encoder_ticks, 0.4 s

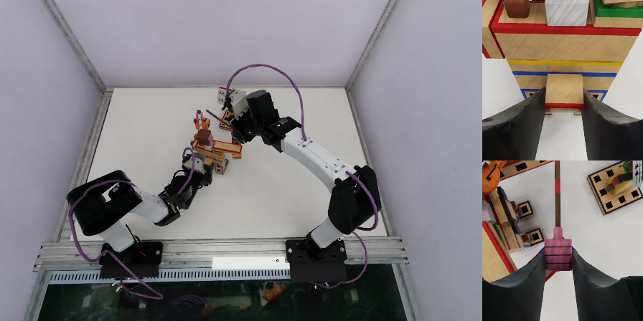R joints 32 91 75 -23 -11 -11, 360 -45 203, 55 57 -61, 74 -67 3, 24. L joints -53 96 18 72 -32 -3, 294 60 100, 93 -35 -9, -35 -94 0, 31. Camera -154 -36 928, 48 -3 -88, -2 -100 2
2416,3083,2903,1790,1921,1926,24,1447,3140,2252,2866,1689,2014,31

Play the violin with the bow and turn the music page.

2377,3152,2987,1743,1730,1788,20,1447,3140,2252,2865,1689,2014,0
